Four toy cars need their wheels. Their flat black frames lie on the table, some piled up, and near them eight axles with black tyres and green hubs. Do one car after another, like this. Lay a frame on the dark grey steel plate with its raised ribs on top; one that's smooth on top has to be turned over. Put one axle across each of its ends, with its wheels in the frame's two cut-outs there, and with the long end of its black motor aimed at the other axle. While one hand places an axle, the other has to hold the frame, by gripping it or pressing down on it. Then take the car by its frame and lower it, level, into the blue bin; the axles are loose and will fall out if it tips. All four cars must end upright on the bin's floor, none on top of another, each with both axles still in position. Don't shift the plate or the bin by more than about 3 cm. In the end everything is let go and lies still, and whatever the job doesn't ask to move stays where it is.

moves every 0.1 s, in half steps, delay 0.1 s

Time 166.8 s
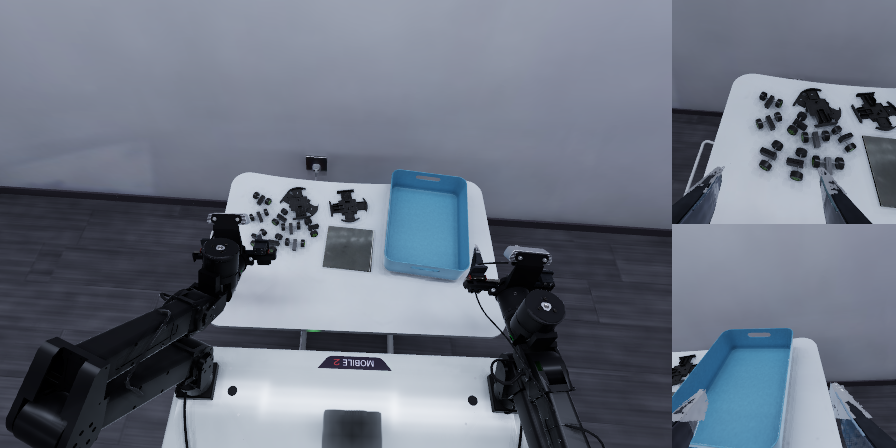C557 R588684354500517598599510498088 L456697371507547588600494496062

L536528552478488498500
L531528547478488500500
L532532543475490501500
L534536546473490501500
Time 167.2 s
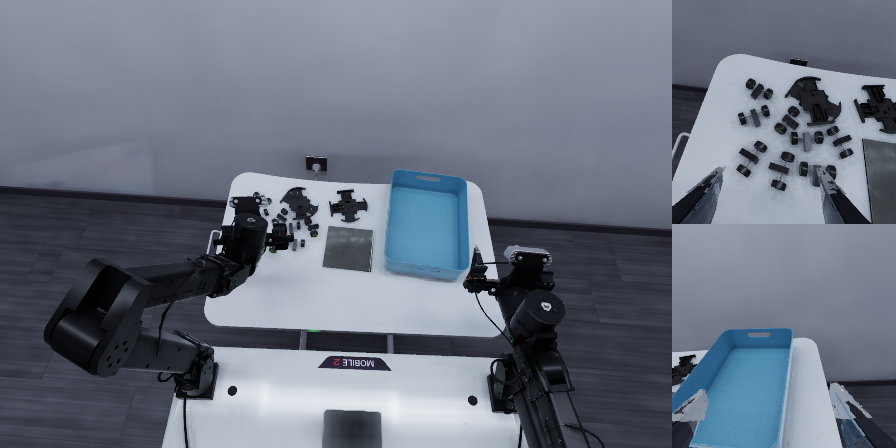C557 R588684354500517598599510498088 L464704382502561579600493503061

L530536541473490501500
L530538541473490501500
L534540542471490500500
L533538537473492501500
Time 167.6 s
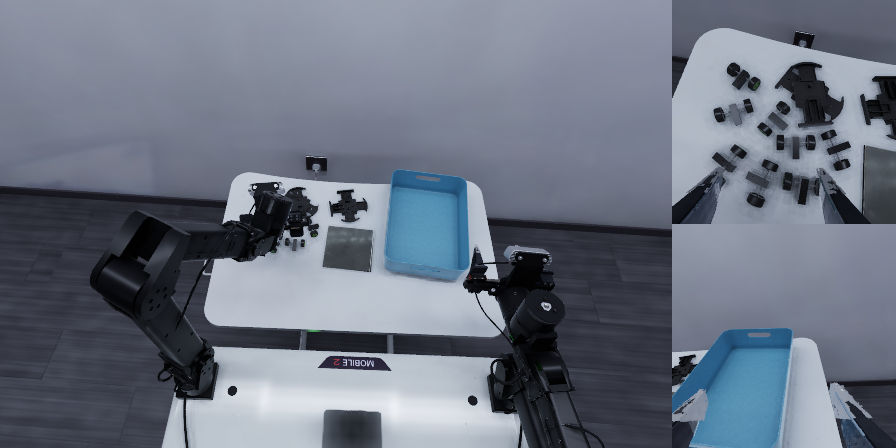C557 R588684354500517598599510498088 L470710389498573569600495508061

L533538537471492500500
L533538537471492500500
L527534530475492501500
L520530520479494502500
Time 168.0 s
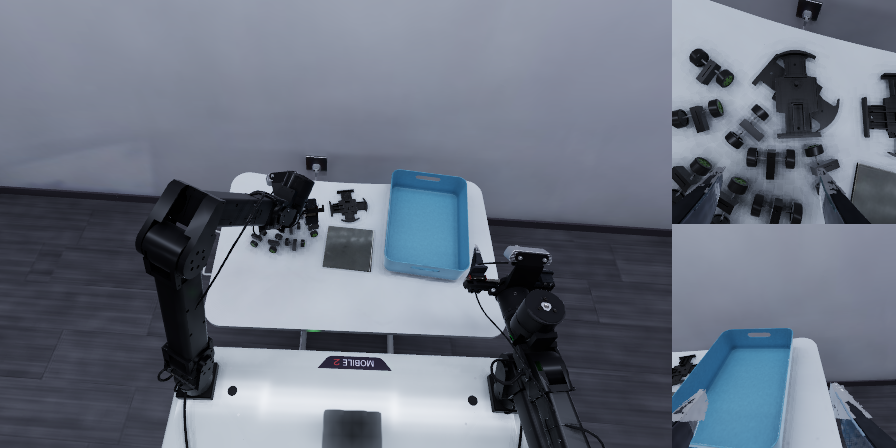C557 R588684354500517598599510498088 L478718399495584554599497514061

L517524518481494502500
L515520515485496501500
L509512508490496500500
L507510506492496500500
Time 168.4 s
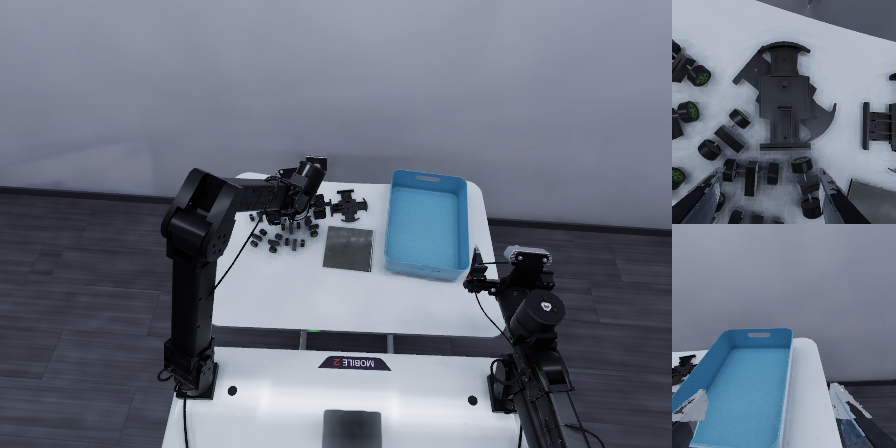C557 R588684354500517598599510498088 L481722402494588546599499516061

L507508507492496500500
L507510507494498501500
L505510505494498501500
L502504502
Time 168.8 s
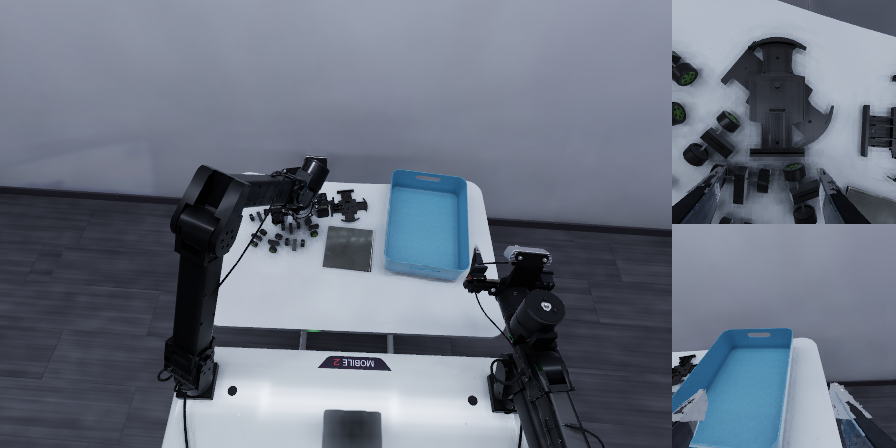C557 R588684354500517598599510498088 L483725403493590542599499517061

L500504502
L500508502
L500508502
hold
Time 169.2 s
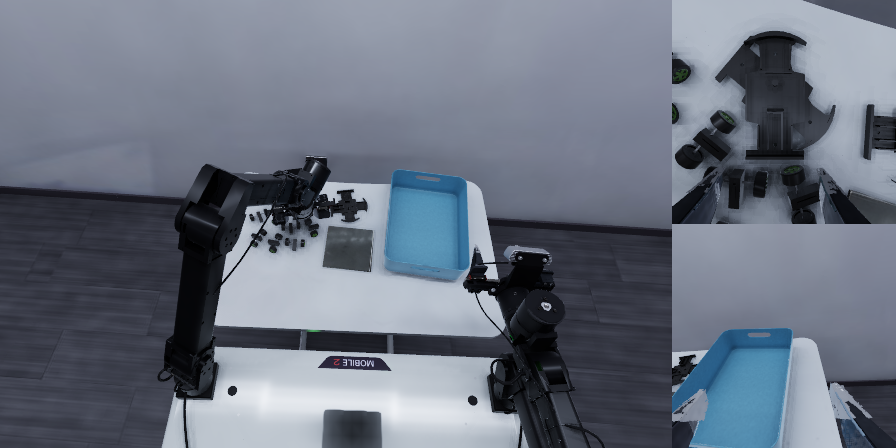C557 R588684354500517598599510498088 L483727403493591541598500517061

L499496504
L500496502
L500496502
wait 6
L499508506498500502500
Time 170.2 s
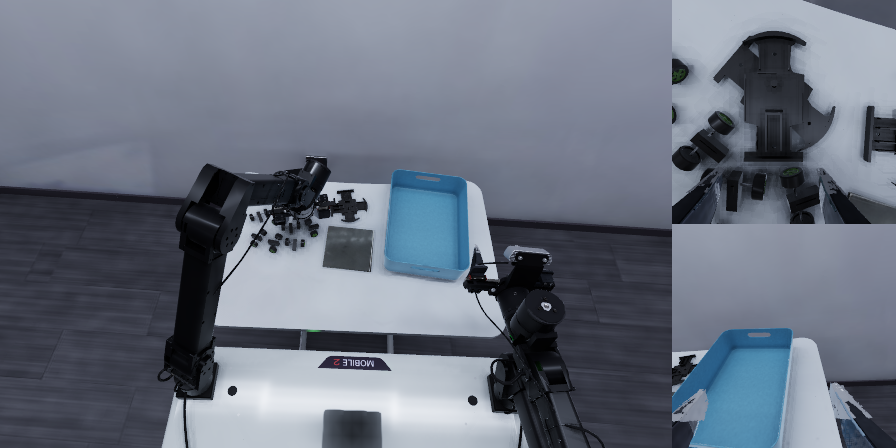C557 R588684354500517598599510498088 L483727404493591541598500518061

L498518512
L496528509
L497532504
L499524504
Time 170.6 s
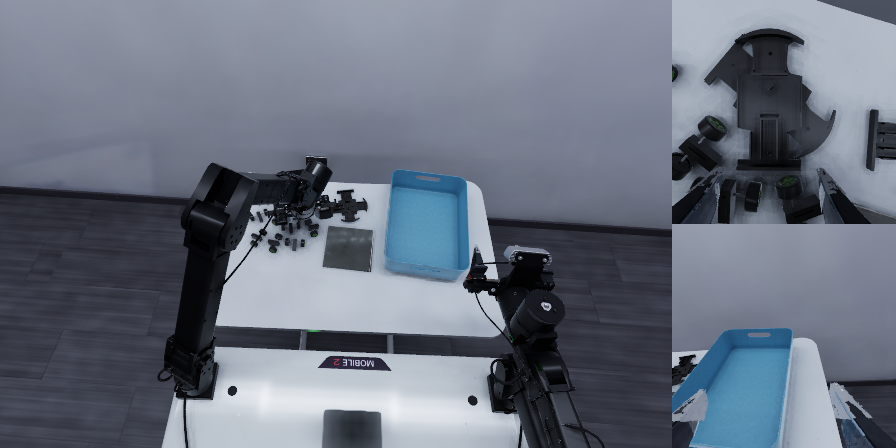C557 R588684354500517598599510498088 L484730405493591540598500518061

L502518502
L500512498
L500510498
L500508498
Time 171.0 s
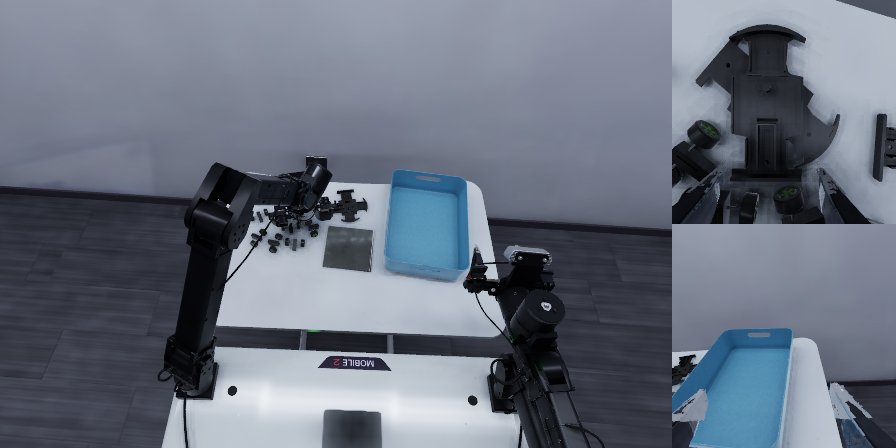C557 R588684354500517598599510498088 L484732405493591540598500518061

L500506498
L500504498500500500476
L500504498500500500476
L498502498500500500487
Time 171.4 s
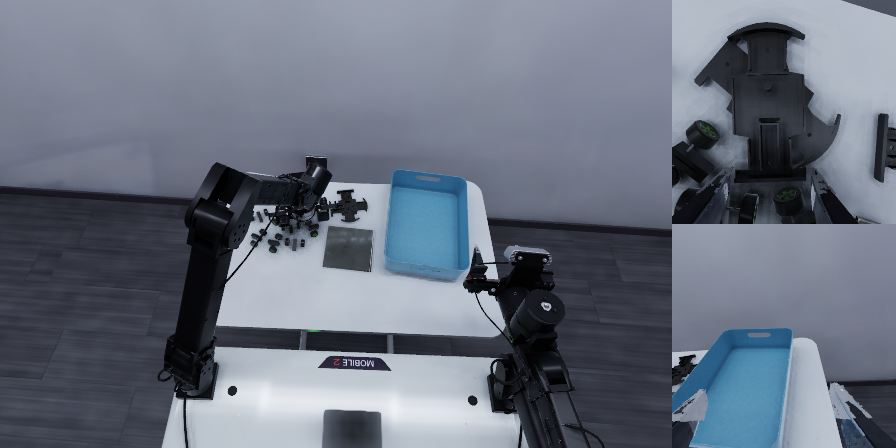C557 R588684354500517598599510498088 L484732405493591541598500518050

L498500498500500500489
L498484498498500502489
L499466496498500502489
L517460475500504500490
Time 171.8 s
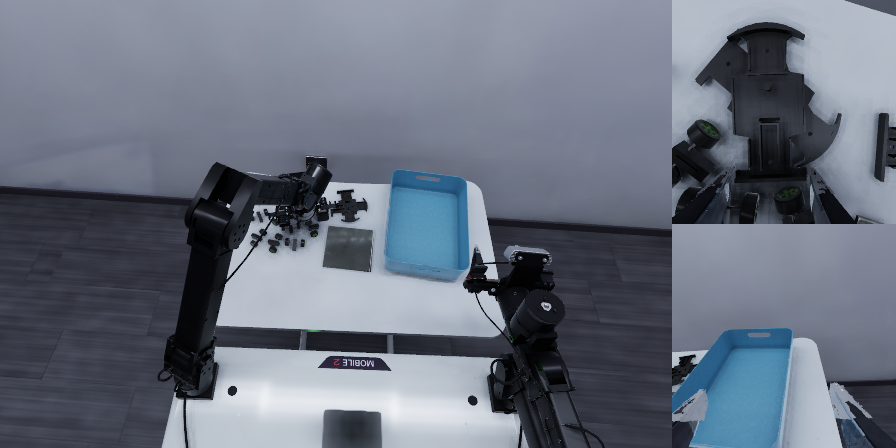C557 R588684354500517598599510498088 L484731405492591540598501518049

L535460456502508498490
L544468444500510500490
L545480440500510502490
L541488441500510502490
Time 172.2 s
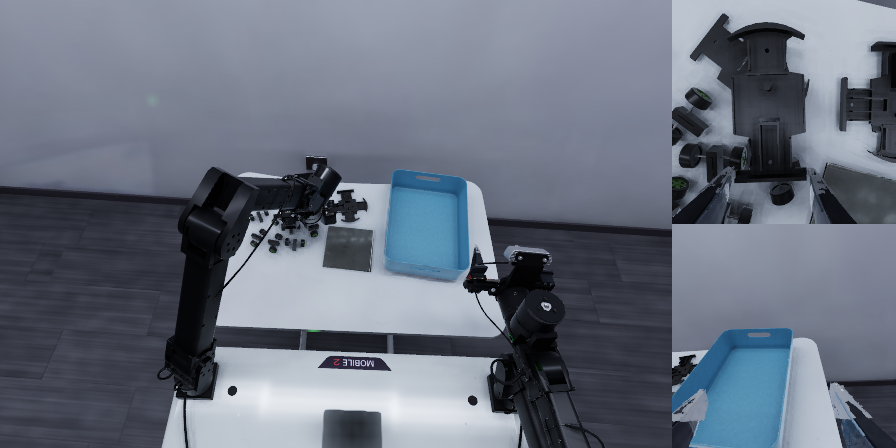C557 R588684354500517598599510498088 L491724396495591540599500512049

L541494439500510502490
L529494459
L529496459502504500490
L537496450502506500490
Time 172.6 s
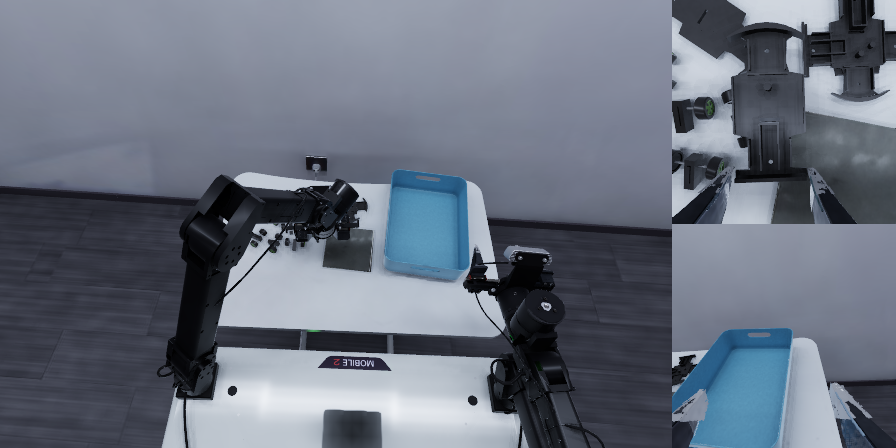C557 R588684354500517598599510498088 L498724387498592540600500506049

L537496446502508500490
L530496463502506500490
L520496473502504500490
L518498473
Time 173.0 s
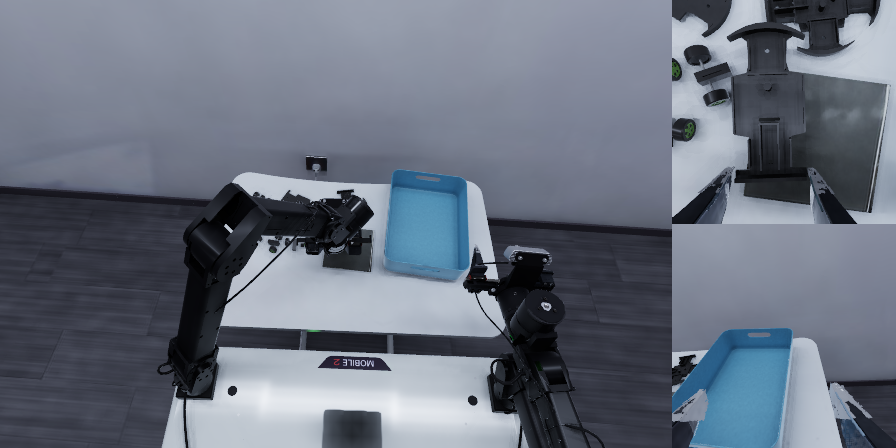C557 R588684354500517598599510498088 L505724378500592540600500500049

L518498473502502500490
L519496475502504500490
L512498482
L507498485502502502490
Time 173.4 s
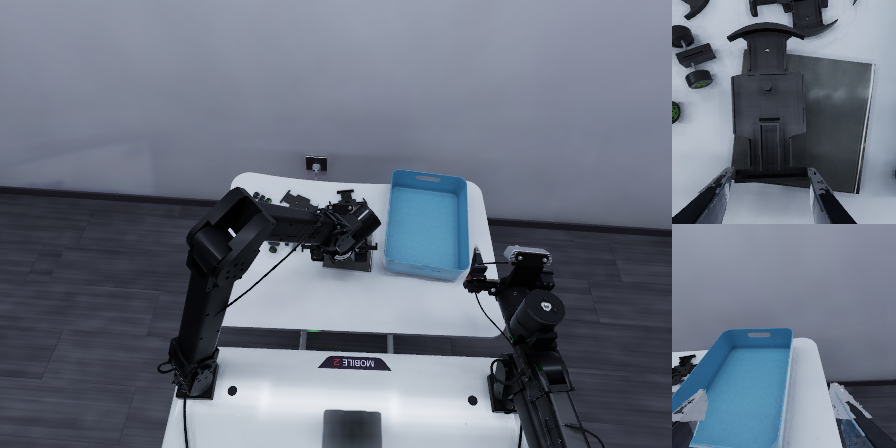C557 R588684354500517598599510498088 L509724374501592540600500498049

L507498487
L505500487
L502500490
L502504492502502500490
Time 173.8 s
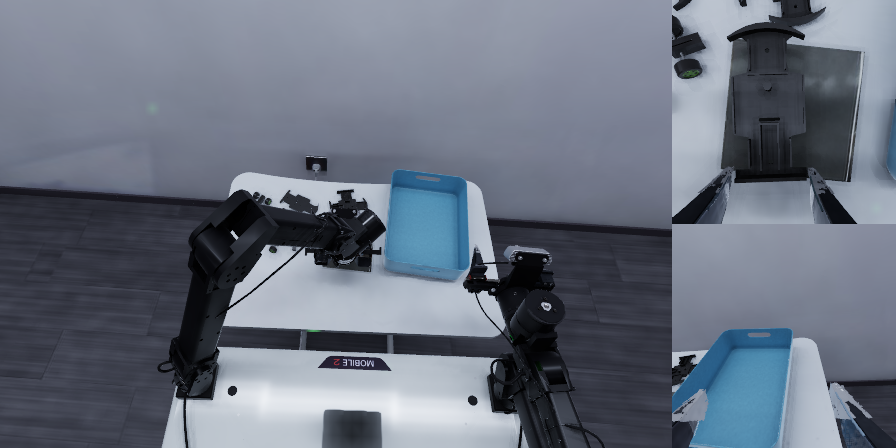C557 R588684354500517598599510498088 L511724371502592540600500497049

L502506492
L501506494
hold
L496502501
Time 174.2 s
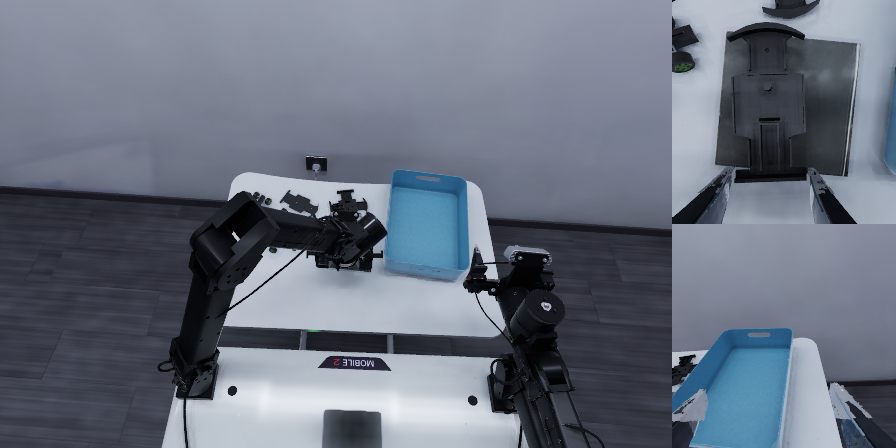C557 R588684354500517598599510498088 L511725370502591540600499496049

L496502501
L496502501
L496502501
L496502501
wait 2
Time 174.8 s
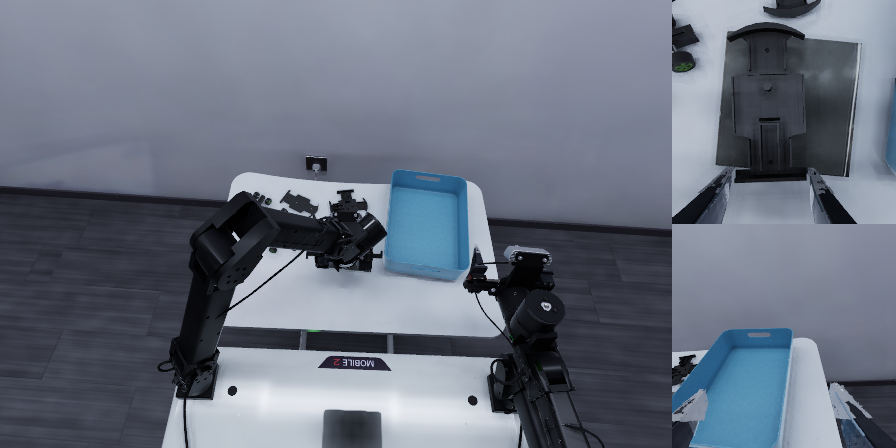C557 R588684354500517598599510498088 L511725370502591541600500496049

hold
hold
L500512500500502502490
L498526500500504502490
L498532498498506502490
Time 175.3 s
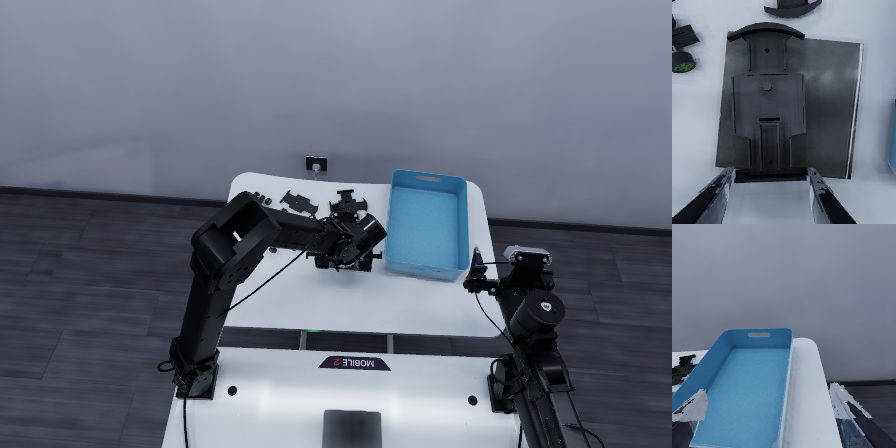C557 R588684354500517598599510498088 L511727370501591541600501495049

L500530500498506500490
L504522501498506498490
L505516497
R492490500 L505508497
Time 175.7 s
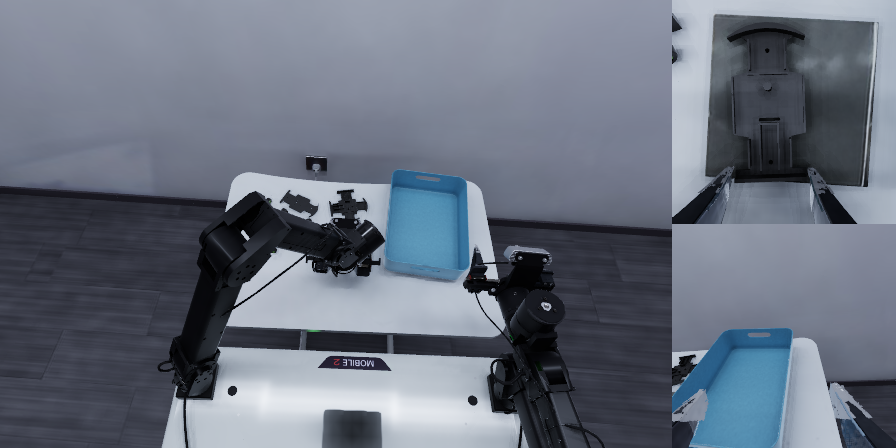C557 R588684354500517598599510498088 L511732370502591541600501492049

R483482503 L505506497
R462492507496502499500 L503504496498502498514
R447506512 L503502496498502498510
R444512513498506500500 L503500496498502500506
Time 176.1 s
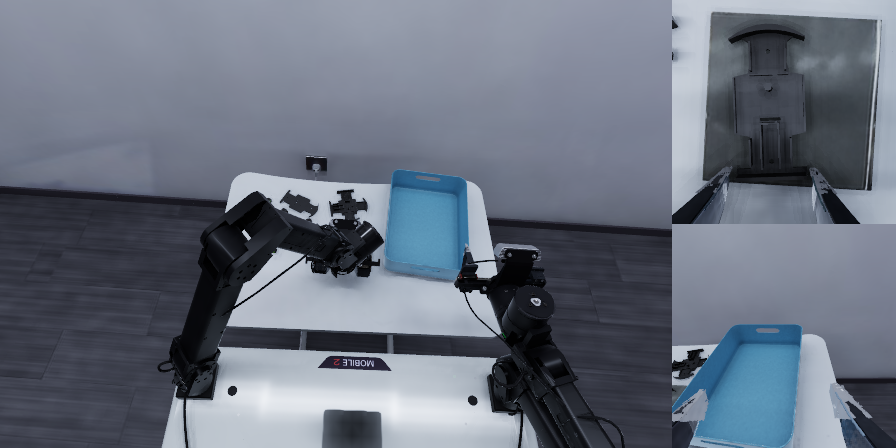C557 R581685355497521598600508501088 L510733370502591541600501492055

R448514514500510502472 L504500499
R444518513500508502472
R442518513501508504484
R461506510505506505500
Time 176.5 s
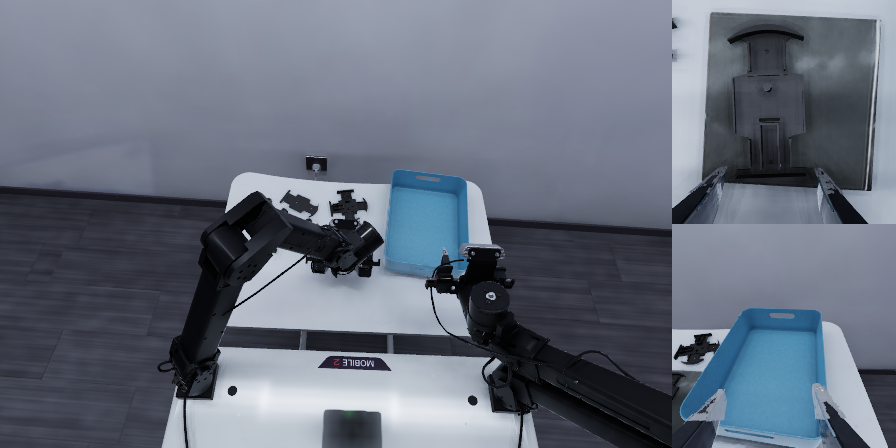C557 R569691357499527596600504500061 L511733370502591541600501492059

R459504512505506507500 L502490498
R449516512501506504500 L500480498
R438526512497504504500 L498474498498500498500
R462512509501506504500 L500476500
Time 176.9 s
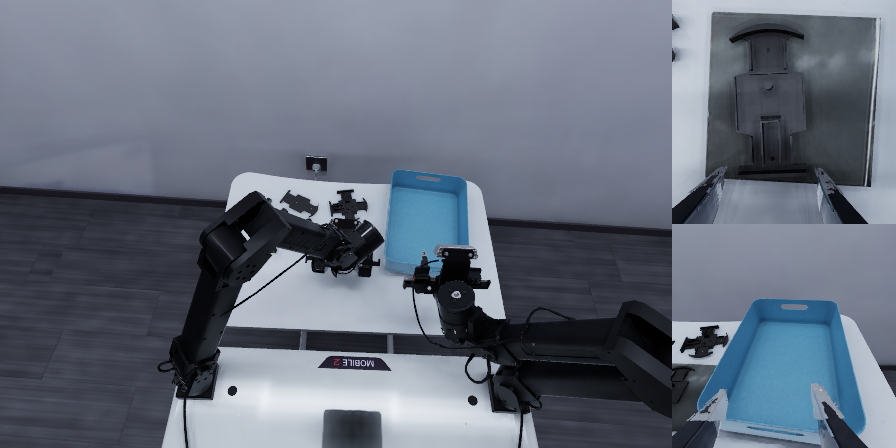C557 R559696358500529596600503499060 L510731370502592540600502491059

R462516509501506504500 L487480505495490495500
R451526509498504502500 L469482510491482494500
R439532510496502501500 L460478514491476494500
R464518507 L476484507493484494500
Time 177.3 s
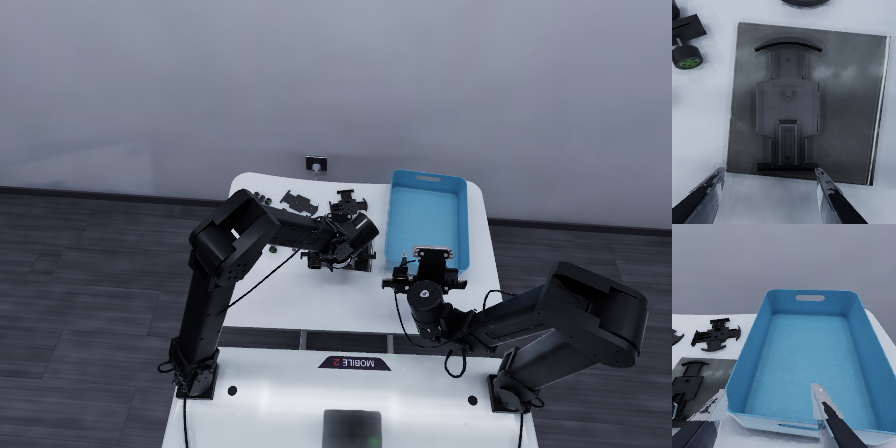C557 R549701360501531595600503498060 L507728371501593538600500498059

R464522507498506500500 L476488505493484494500
R453528509498506500500 L470490508491480492500
R441538508496504497500 L461488512489476492500
R467526503 L472492509493482494500
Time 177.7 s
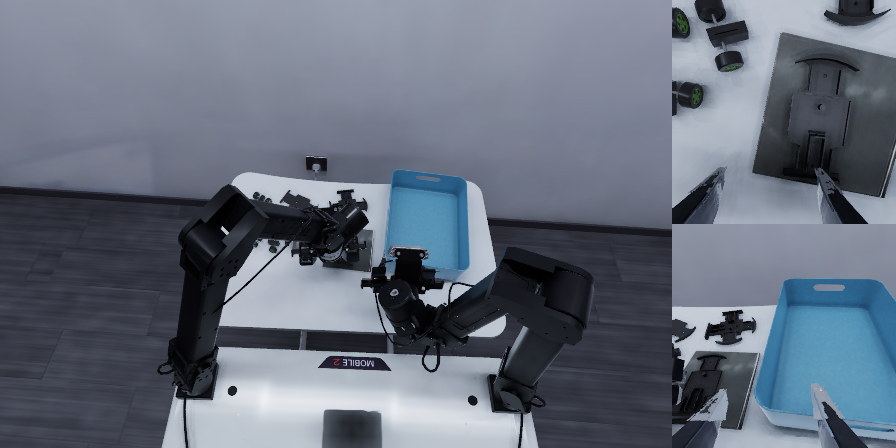C557 R539706362501533594600503497060 L501726373500594533599497510059

R467526503496504497500 L474492505491482494500
R458532508495504497500 L470492508491480492500
R443540509493502496500 L461490512489474492500
R469526504 L472492509493482494500
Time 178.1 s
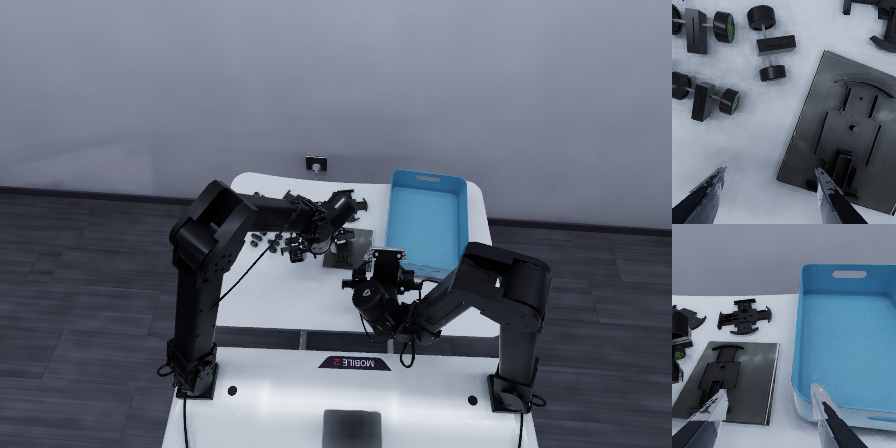C557 R529712364502536593600503497060 L494726376498596528597495523059

R467528503 L472494507491482494500
R456534507497504495500 L465494509489476492500
R452534507495502495500 L463492511489474492500
R458532506495504495500 L450492514487470491500
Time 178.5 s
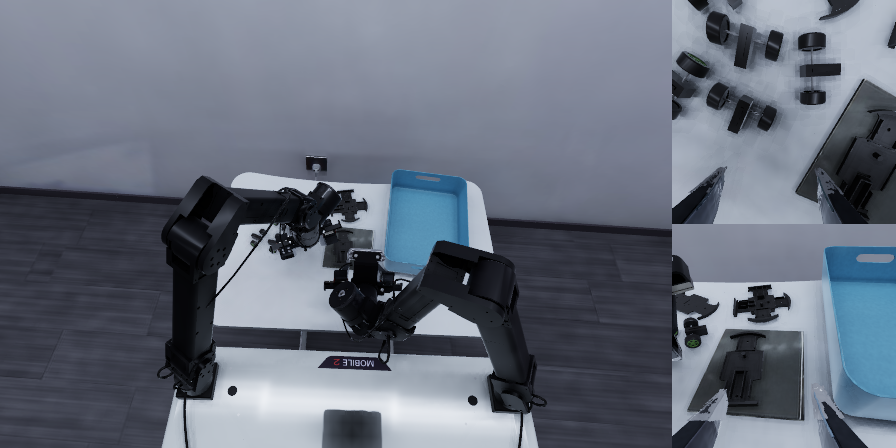C557 R519718365502539592600502497060 L487726378497598522593494537059

R460536506497504495500 L443492517486466489500
R469532504497504495500 L439494518484462489500
R479524504499504496500 L435494519484460491500
R491516504 L438498516482462490500
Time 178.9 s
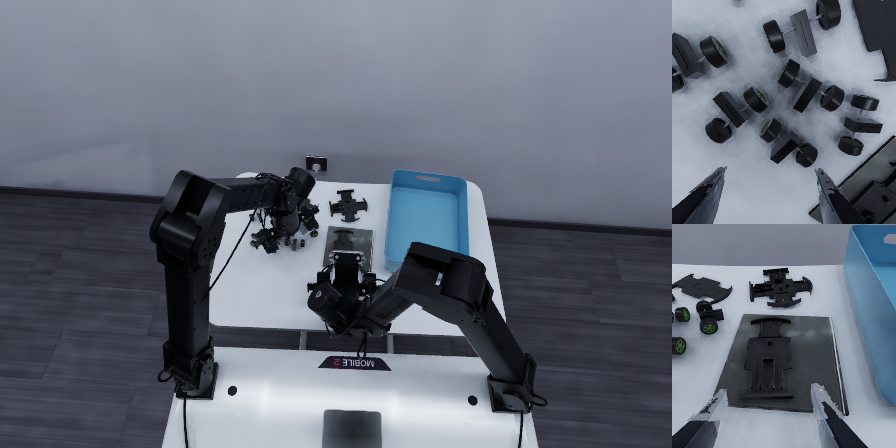C557 R511724366503541591600501496060 L476724383499599514582493557059

R502514502 L438502512480462490500
R506508501 L464502505487476493500
R505500503 L469502504489478494500
R505496503 L470500506487478491500
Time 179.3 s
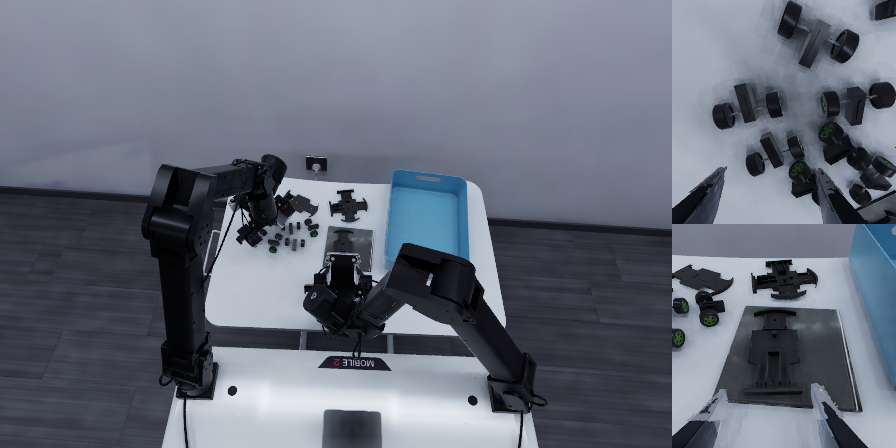C557 R510727367503542591600499496060 L465724386501600505568495573059

R506498501 L468500506489478492500
R506498501 L471502502491480494500
R506498501 L479502502491484496500
R506496501 L485502501491486494500
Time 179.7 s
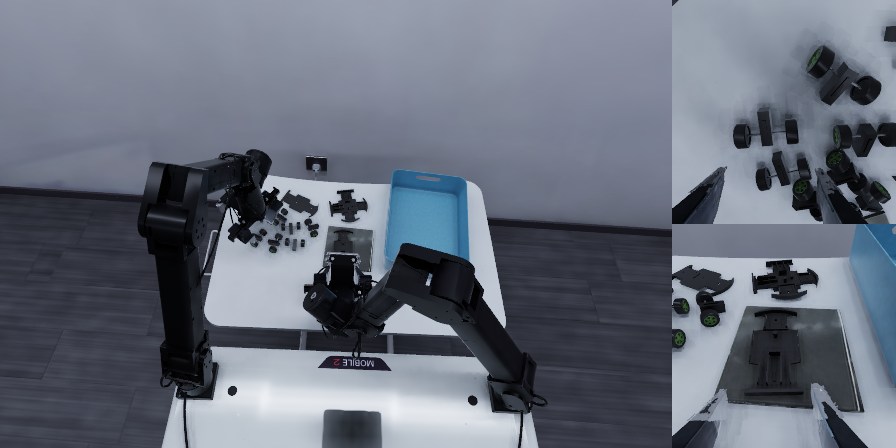C557 R509727367503542591600500496060 L459725388504600501558497581059

R508496502 L490500498493492496500
R506498501 L490502498495492497500
R506498501 L490504500495492497500
R506498501 L490504500495490497500
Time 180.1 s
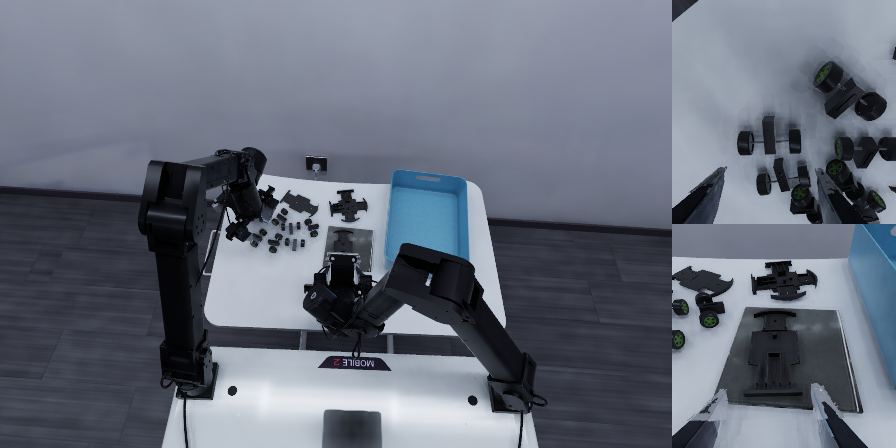C557 R510727367504542591600500496060 L457725389506600498554499584059

R506498501 L492506498496492497500
R506498501 L499508496496496497500
R506498501 L503508495
R504498501 L503506495
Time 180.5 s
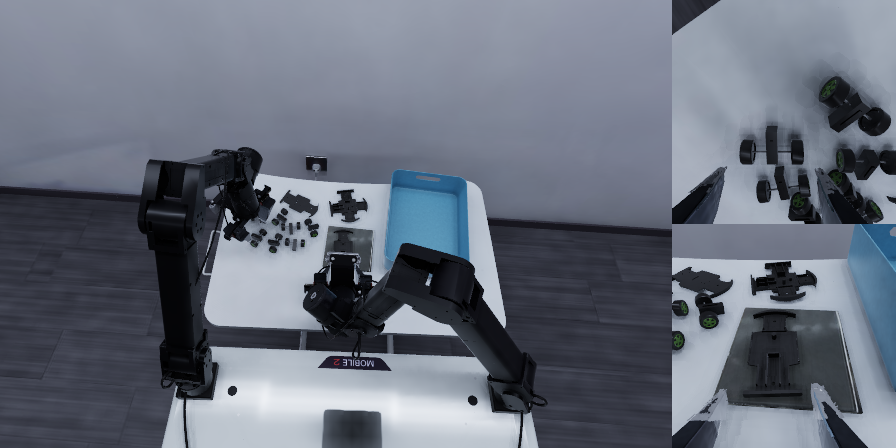C557 R510727367504541591600500496060 L455726389506600497551500586059

L503502496
L503502496
L503502496
L503500496
L503500496
L503500496
L503500496
L503500496
L503500496
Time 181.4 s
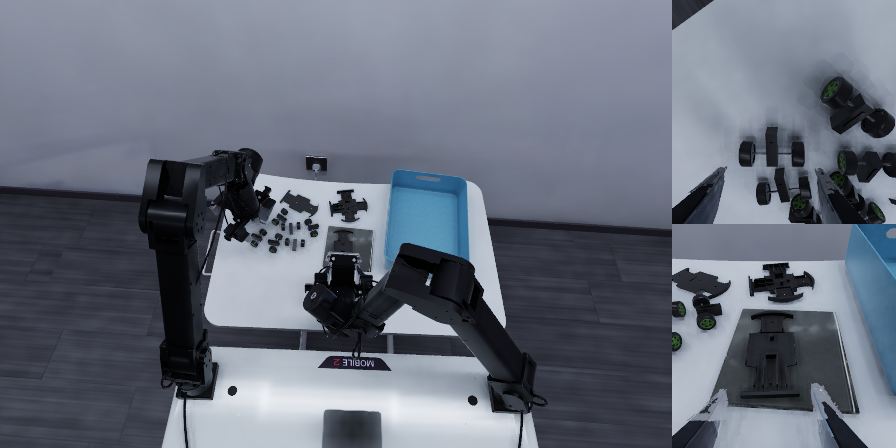C557 R510727367505541591600499495060 L455727389507600496551500586059

hold
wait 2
R500508510498498500500 L501512496
R500518520 L501526496500496500500
R495526524 L502534498
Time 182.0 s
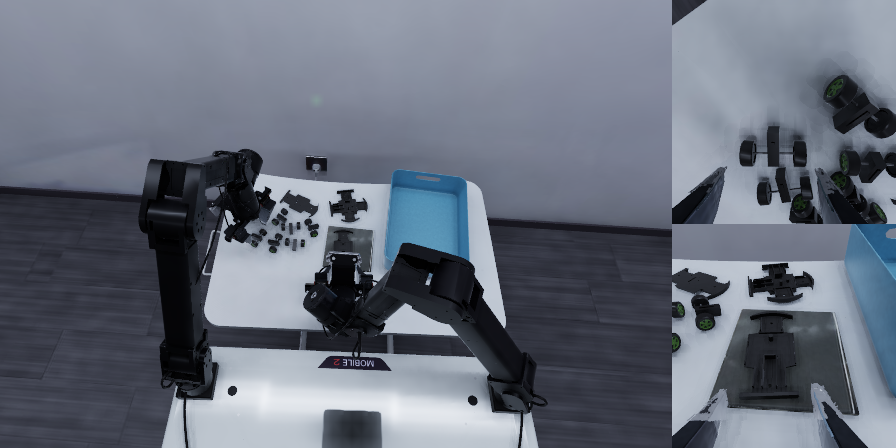C557 R511727368505541591600499495060 L455728389507600496550500586059

R494532521 L504534503
R492526511 L504524503
R493520505 L502518502
R492512500 L502510502
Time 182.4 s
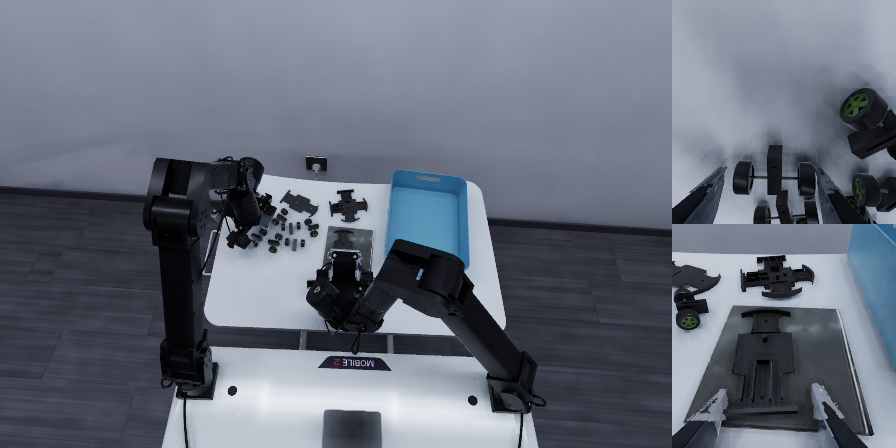C557 R511732371506541591600498494060 L456734388507600496549500587059

R492508500 L502506502
R494506501 L502502500500500500483
R494506501 L500500500500500500483
R494506499 L500500500500500500490
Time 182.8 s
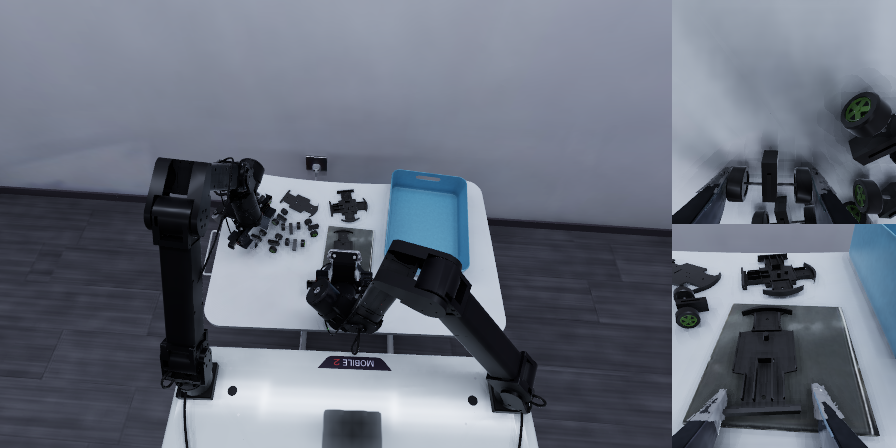C557 R511733372506541591600499494060 L456734389507600496549500587051

R494506499 L500500500500500500492
R494504499 L500484500500500500492
R494504499 L500466502500502500492
R494504499 L523454497500516500490
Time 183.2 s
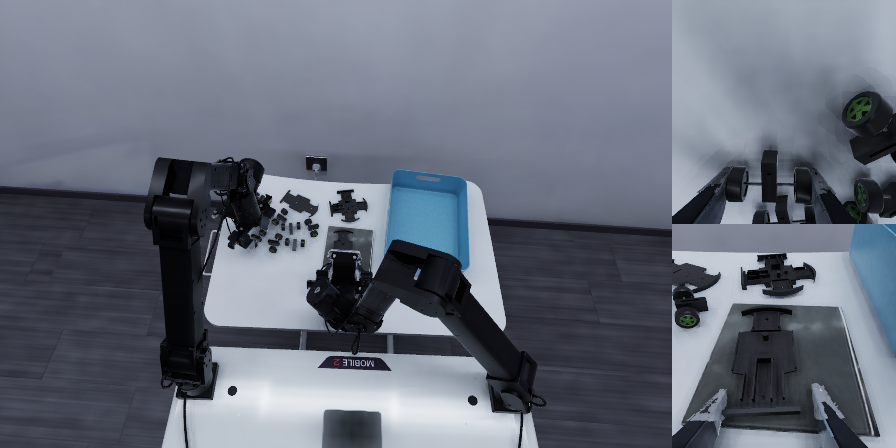C557 R511733372506541591600499494060 L456734388507600495549501587051

R494506499 L549450491502528498490
R494504499 L543466488502524500490
R496504499500496500481 L548478485502528500490
R496502499500496500481 L558484485502536500490
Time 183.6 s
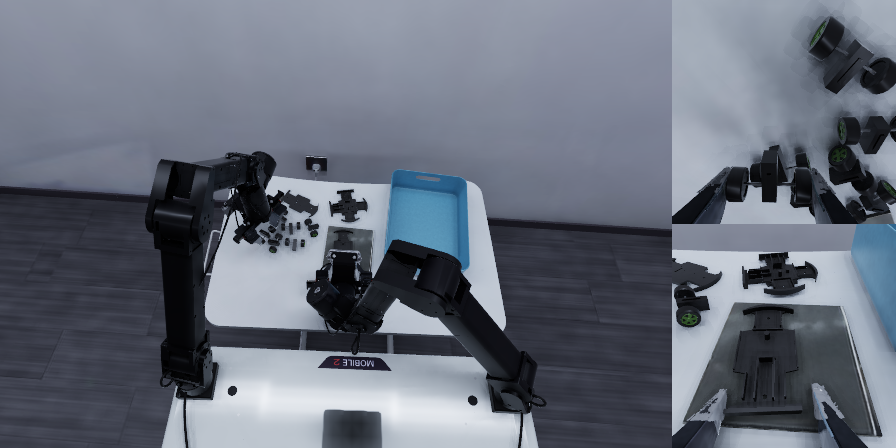C557 R511733372505541591600499495056 L463727387507600495560500580051

R496502499500498500490 L540486492504528501490
R496502497498498500493 L549486490504530501490
R496502497498498500493 L558488487504536503490
R498502498498498500493 L542490492504528503490
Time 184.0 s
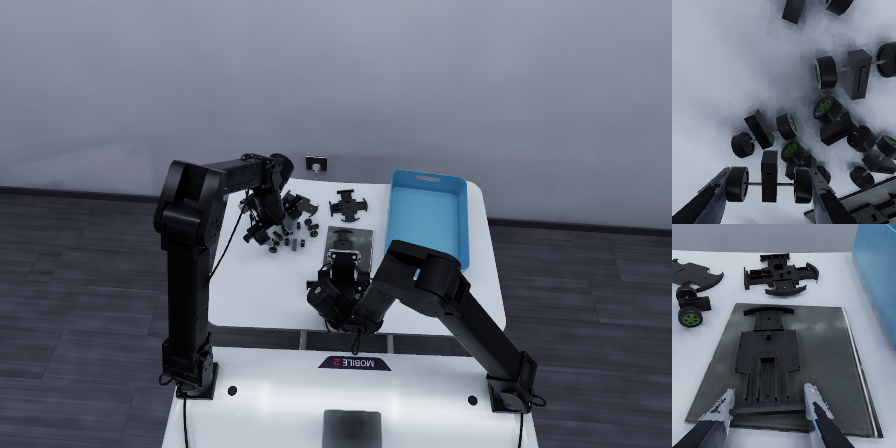C557 R511733372505541591600499495049 L472725384506600494573500568051

L551494488502530500490
R496502497 L554498486502534502490
L539498490502526502490
L550498486502530500490
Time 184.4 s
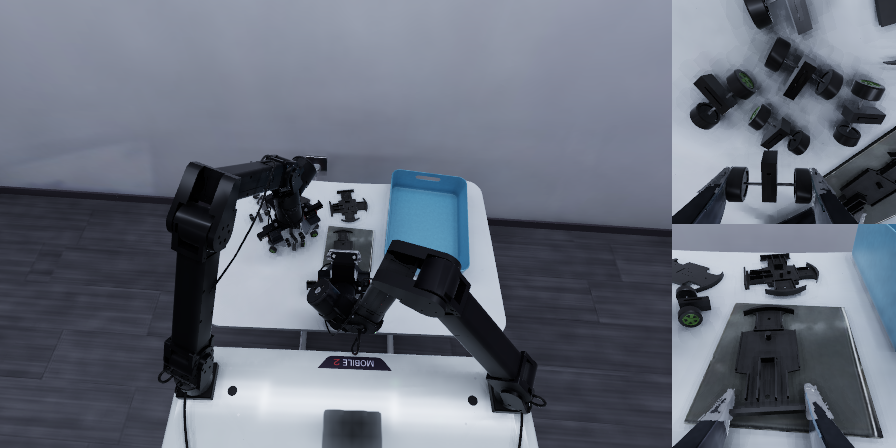C557 R511733372505541591600499495049 L482724381504600495585499552051

L558500485502536500490
L542500492502528502490
L550500486502530502490
L557500483502534502490
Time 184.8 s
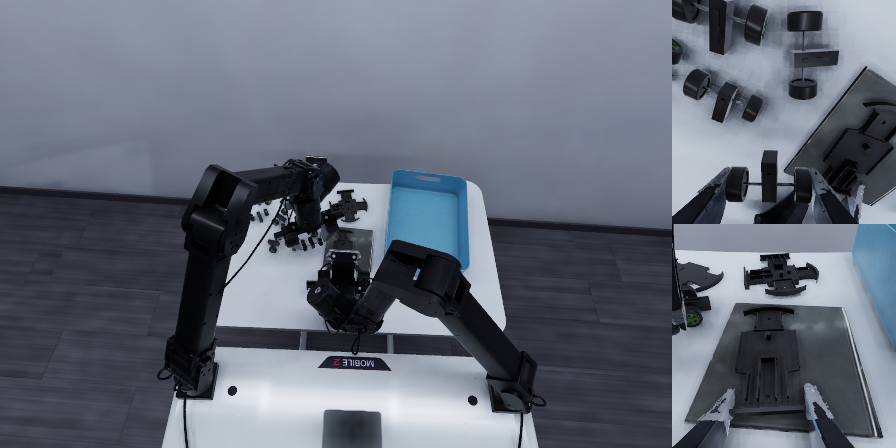C557 R511733372505541591600499495049 L492724378503600494594499535051

L541500490504526503490
L546502487502528500490
L547502489502530500490
L538502493502526500490
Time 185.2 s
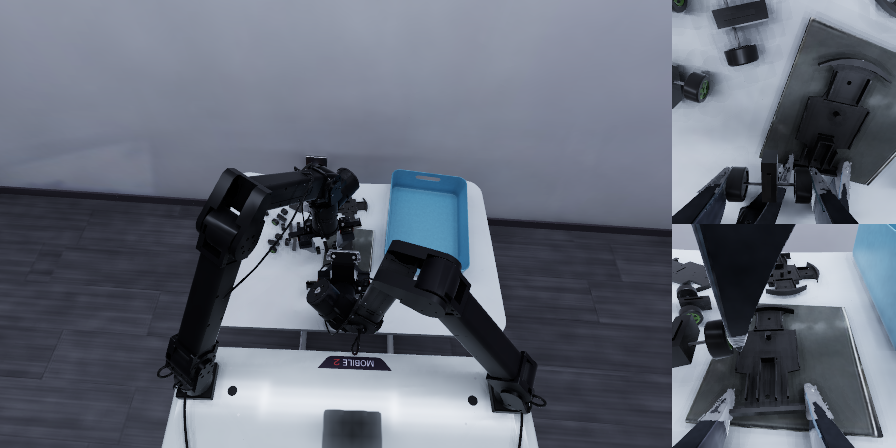C557 R510733372505541591600498496049 L501725375502600494598499518051

L535502491502522502490
L530504494502520502490
L526506495502518502490
L515502497502512500490
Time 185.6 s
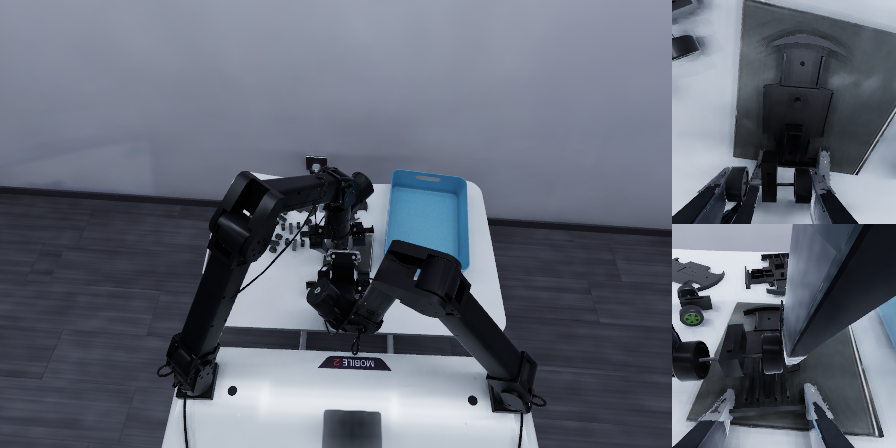C557 R510733372504541591600499496049 L508726374501600494600499505050

L510504500502508500490
L510506502502508500490
L512510500502508500490
L512506500504508501490
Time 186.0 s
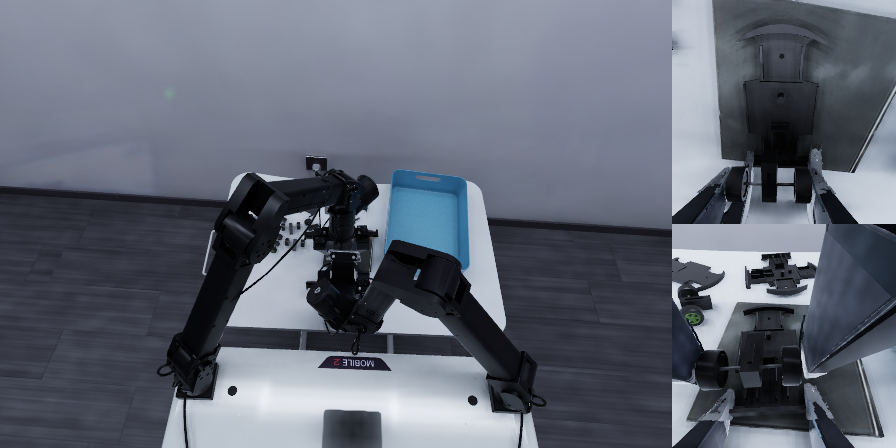C557 R510733371504541591600499496049 L510727373500600494600500500050

L507508504
L505510505
L501510506
L499506504
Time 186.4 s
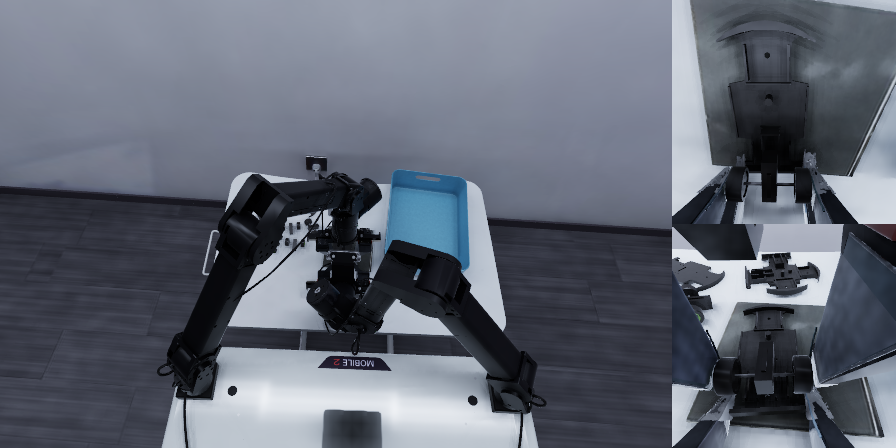C557 R510733371504541591600499496049 L511729373500600495600500498050

L499504504
L499502504
hold
hold
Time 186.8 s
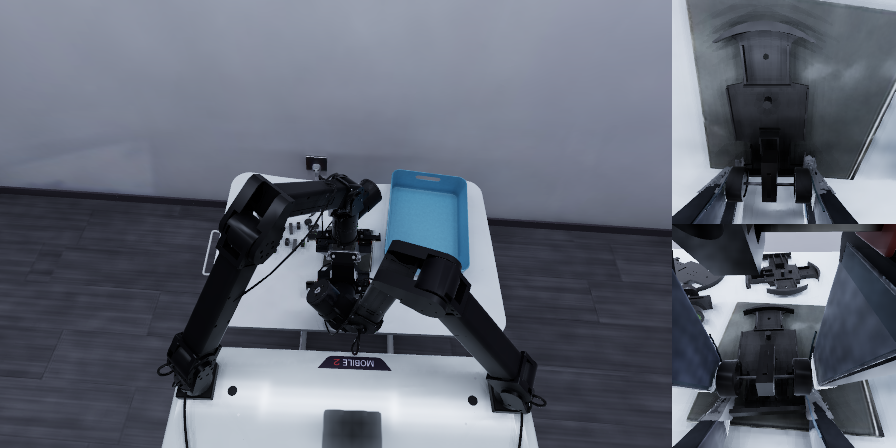C557 R510733371504541591600499496049 L511729373500600495600500498050

hold
hold
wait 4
L500506502500496500490
L499510506500492500490
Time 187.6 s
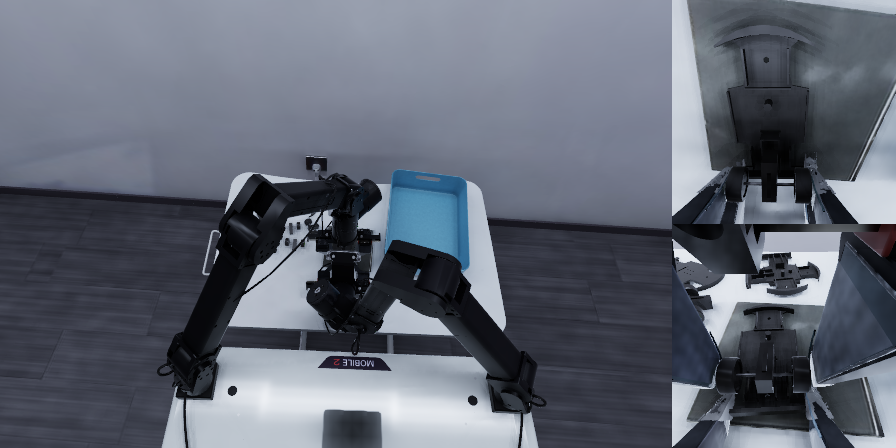C557 R510733371504541591600499496049 L511730373500600496600500497050

L499514504500492500490
L499514504
L500510502
L500506500
